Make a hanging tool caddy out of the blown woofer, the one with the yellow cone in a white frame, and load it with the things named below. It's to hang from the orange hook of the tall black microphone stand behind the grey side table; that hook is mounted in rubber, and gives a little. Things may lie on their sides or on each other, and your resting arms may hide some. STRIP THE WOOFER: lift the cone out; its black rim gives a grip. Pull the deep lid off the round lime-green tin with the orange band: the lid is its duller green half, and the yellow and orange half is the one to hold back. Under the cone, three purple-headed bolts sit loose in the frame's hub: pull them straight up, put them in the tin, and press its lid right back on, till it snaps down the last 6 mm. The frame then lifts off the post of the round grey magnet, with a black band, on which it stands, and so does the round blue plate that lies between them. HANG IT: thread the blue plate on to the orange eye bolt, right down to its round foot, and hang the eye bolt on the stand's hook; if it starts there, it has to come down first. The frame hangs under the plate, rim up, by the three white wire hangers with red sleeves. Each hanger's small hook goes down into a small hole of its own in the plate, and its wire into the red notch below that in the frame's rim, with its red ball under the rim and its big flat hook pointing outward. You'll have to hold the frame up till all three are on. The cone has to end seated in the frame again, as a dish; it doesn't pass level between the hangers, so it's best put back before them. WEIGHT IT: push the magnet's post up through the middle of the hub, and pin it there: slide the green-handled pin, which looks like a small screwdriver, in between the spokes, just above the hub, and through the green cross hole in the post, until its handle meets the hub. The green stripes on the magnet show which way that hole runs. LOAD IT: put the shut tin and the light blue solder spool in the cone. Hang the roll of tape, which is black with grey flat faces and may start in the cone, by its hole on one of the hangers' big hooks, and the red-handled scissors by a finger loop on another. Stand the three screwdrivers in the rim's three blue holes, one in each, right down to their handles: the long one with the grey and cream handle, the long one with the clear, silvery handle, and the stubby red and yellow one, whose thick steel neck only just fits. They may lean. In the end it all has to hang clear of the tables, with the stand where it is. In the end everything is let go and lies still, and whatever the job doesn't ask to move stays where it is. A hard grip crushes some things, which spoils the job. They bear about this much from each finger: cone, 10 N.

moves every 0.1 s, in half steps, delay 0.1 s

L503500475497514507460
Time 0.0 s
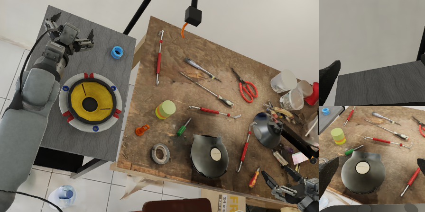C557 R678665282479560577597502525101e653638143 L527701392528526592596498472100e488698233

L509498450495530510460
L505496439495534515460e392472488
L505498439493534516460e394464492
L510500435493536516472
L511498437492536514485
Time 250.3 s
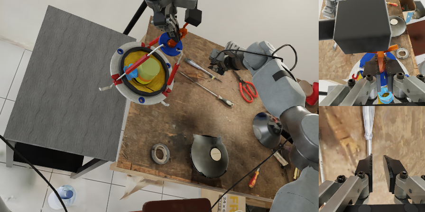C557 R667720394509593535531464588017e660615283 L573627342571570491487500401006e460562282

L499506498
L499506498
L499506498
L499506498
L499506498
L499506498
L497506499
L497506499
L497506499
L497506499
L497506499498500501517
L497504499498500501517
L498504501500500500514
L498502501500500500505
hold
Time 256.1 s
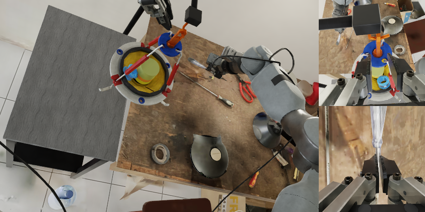C557 R664723390507593535525464590007e662614281 L563618343571570491487500401022e455561278

R454496451500480500494
R454500439500478500494
R463500459500484500494
R461500458499486503494
R458498451501482502494
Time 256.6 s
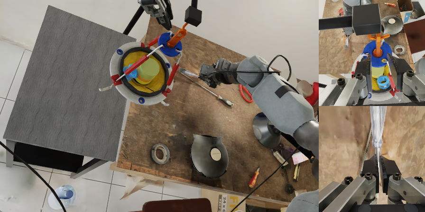C557 R654723379502593536511464593007e670608273 L563618343571570491487500401022e455561278

R452500440500478500494e523472472
R462500457498484501494e510478485
R463498459498484501494
R464498452500482500494
R452500440500480500494
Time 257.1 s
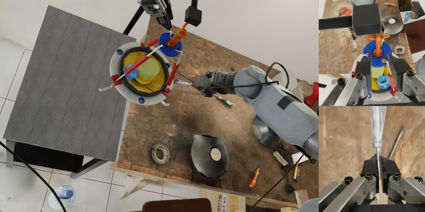C557 R645722367496593536497464593007e675604268 L563618343571570491487500401022e455561278

R462500457500486500494
R463498459499486503494
R461498451501482502494
R453498442500478500494
R462500457498484501494
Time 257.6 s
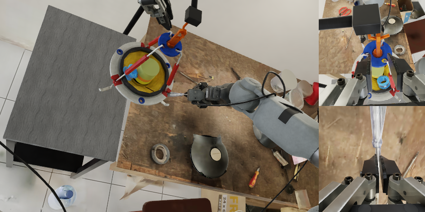C557 R635723354491593535482464592007e679601262 L563618343571570491487500401022e455561278

R463498459500486500494
R463498450500482500494
R451500439499478503494
R466498460501486502494
R465498458500486500494e501484495
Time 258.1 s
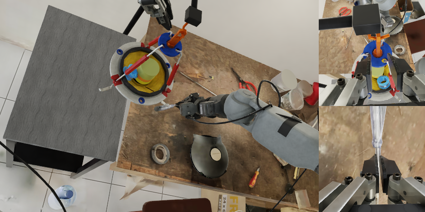C557 R625723342485593533468464588007e681599258 L563618343571570491487500401022e455561278

R460498449500482500494e500482493
R452500440498478501494
R466500460498486501494
R468498459500486500494
R461498451502482499494
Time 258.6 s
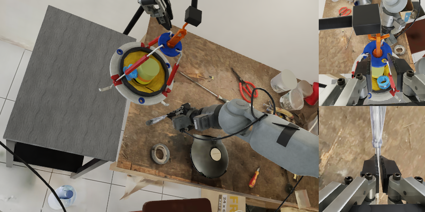C557 R616722331481593530456465582007e681597257 L563618343571570491487500401022e455561278

R451500439500478500494
R465498458498486501494
R472506466499490503494
R472516466501486502494
R479530469498490501494
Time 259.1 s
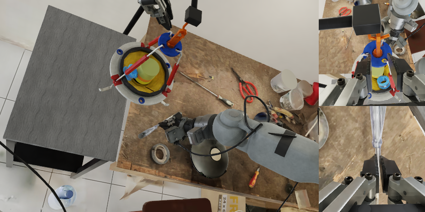C557 R608723321477593528445464575007e682596256 L563618343571570491487500401022e455561278

R490536483
R499540494
R503540498
R503526498e490504518
R503510501500500500514e492496510
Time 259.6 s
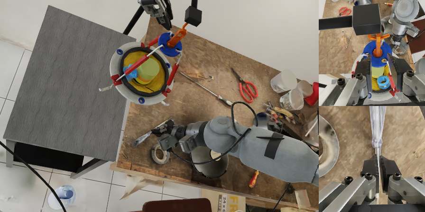C557 R605732317475593526443464574007e680600260 L563618343571570491487500401022e455561278

R502500503502500499511
R502500503500500500508
hold
hold
hold
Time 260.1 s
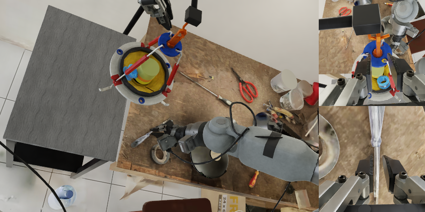C557 R605732317475593526443464573016e679599260 L563618343571570491487500401022e455561278

hold
R504486495
R509472492
R508464490
R507464489
R502478492
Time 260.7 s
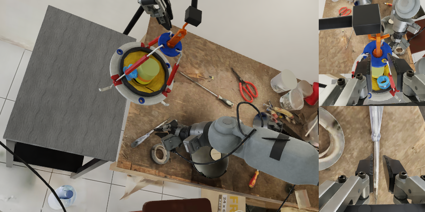C557 R607727316476593526443464574016e681597257 L563618343571570491487500401022e455561278

R500492496
hold
hold
hold
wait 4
R501478502 L488508472504512500514
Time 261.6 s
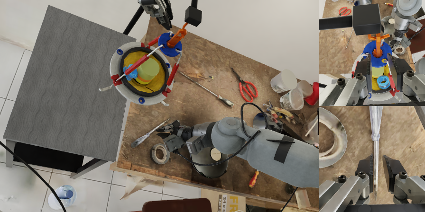C557 R607725315475593526443464574016e682595254 L563618343571570491487500401022e455562278

R501454502 L477516446510526497514
R499454505501502502500 L479516450507522496510
R499452514496506512507 L486518450510522497500
R507446519490508522507 L489522439515530498500
R517438536491514527505 L494526436518532499500
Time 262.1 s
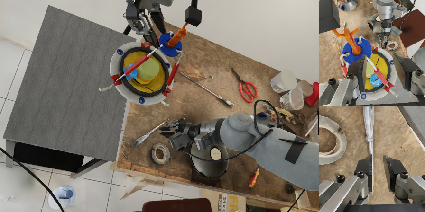C557 R607715315470593523446464576020e684593249 L558622332569570483468509406035e450564275

R520440537489516528500 L500528439521530499500
R521442539487514529500 L507532446522530501500
R522442540488516531500 L510536452521530504500
R522442540489516528500 L513542457522530505500
R522444536487516529500 L517548459522530505500
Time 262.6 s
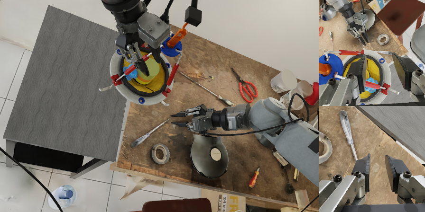C557 R610700321448584516466463586023e688594241 L558631320563575479444525421035e448565273

R522442536487516529500 L522554463520528506500
R524446535487516529500 L523558465521528508500
R522446536487514529500 L524562467521530511500
R523448533487514529500 L525562468521530511500
R523448533487516529500 L527566467519528512500
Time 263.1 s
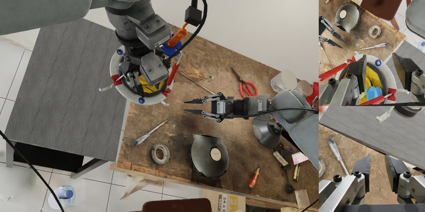C557 R614684328428568514487468594023e689596240 L563645313551584481424534445035e453563277

R520448532486514527500 L527566467519528512500
R515470521493508516500 L516540476509518506500
R514470522493508516500 L516540476509518506500e525504522
R512454523487512524500 L521554480515524510500
R514470522493510516500 L518540475509518506500
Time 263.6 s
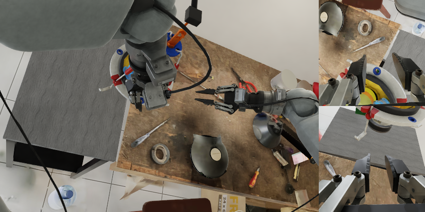C557 R617673334416552515503477597023e689598242 L568658308540591485412533467035e461561282

R512470520493510516500 L517540478509518506500
R511454522488512526500 L521554480515526510500
R514470519492508517500 L518542475509520506500
R514472519490508515500 L518542475509518506500
R513454525487512524500 L521556480517524508500
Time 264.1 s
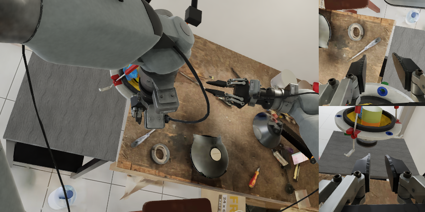C557 R620663339409538518514487598023e689601243 L572669304531594489405529487035e472560288

R511470519492508517500 L518542475509520506500
R511472519492508517500 L516542476508520505500
R510452524488512526500 L522554482516524507500
R510470517492508517500 L516542476509518506500
R506494506 L517542478508520505500
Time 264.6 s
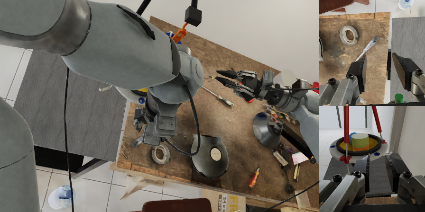C557 R623653344405522523524500597023e688603244 L577681301523597496403523509035e484560293

L522556486516526504500e546530533
L526568477518530506500e554542539
L527568474516532507500
L527566486516532507500
L524564493515532505500e547556535
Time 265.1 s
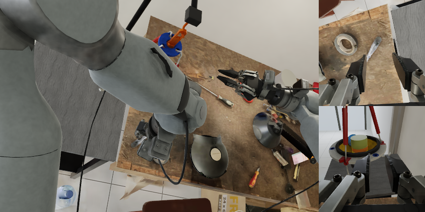C557 R623652344405521523524501597023e688604244 L583695299518598507408515536035e497567300

L523564503516532504500e530572538
L526564501514530503500
L525560506511530503500
L518554515509528504500e511566526
L508540514507518503500e491572527
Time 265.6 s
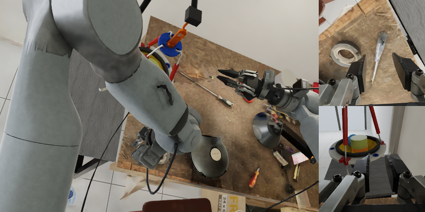C557 R623652344405521523524501597023e688604244 L589710302518597517422504563035e508579306

L513532506500512500500
L511526510500512500500
Re504508495 L508522514501510502500e483554515
Re503510493 L505520509501508502500e474564516
L508516502499506498500
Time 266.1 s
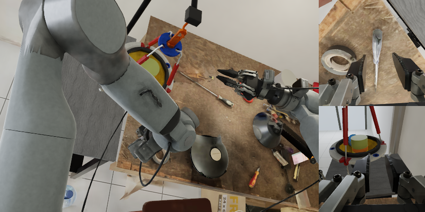C557 R623652344405521523524501597023e689604244 L591717306518597518431500572035e507592310

L505512501
L505510504498504501500e481542507
L503510505e476552507
L505510501499502498500
L505508501499504498500
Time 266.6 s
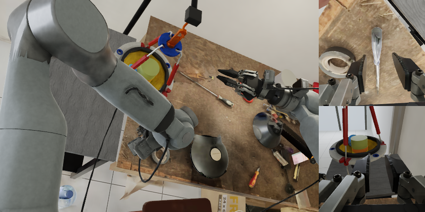C557 R623652344405521523524501597023e689605244 L592720307519597517434499575035e503601312

L503508501e485532502
L501506502e485530502
L502504496
hold
hold
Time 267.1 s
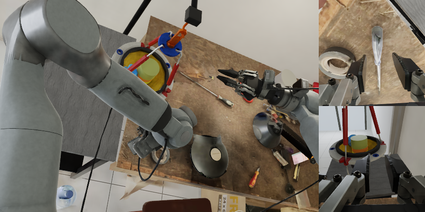C557 R623652344405521523524501597023e689605244 L593721308519597516435500576035e501606313

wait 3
L498520501
L499536503
L498540497
L501534497e494550501
L501528497e490552499
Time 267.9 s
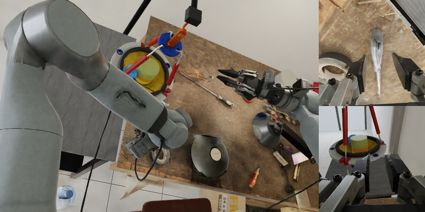C557 R623652344405521523524501597023e689605244 L593726308519597517435500576035e502610313

L502522496
L503512498
L502512499
L502514496e493532497
L502518496e493538497
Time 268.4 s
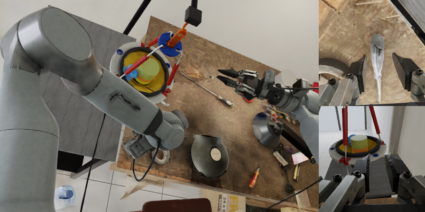C557 R623652344405521523524501597023e689605244 L593731309519597517435500576035e501617313

L502516496
L502508499500500500465
L500502500500500500465
L500502500500500500476
L500502500500500500483
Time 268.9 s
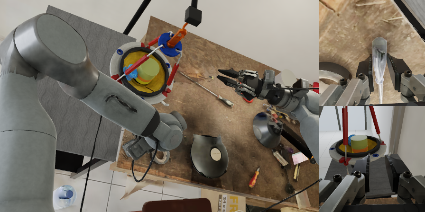C557 R623652344405521523524501597023e689605244 L593733308520597516435500576018e500621312

L499502498500500500483
L499502498500500500483
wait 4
L499472498
L499444498
L498432497501492497490
L491438489499482494490
L481450476493472492490e457500495
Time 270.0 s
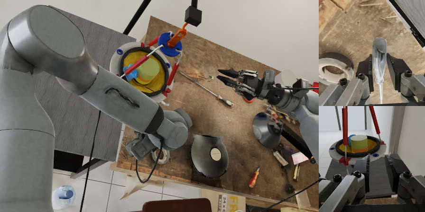C557 R623652344405521523524501597023e689605244 L592724307519597517431501573018e497617313

L475456475490468492490e454510493
L475460471487466494490
L474460473487466494490
L476458480486468492490
L471456483484468493490
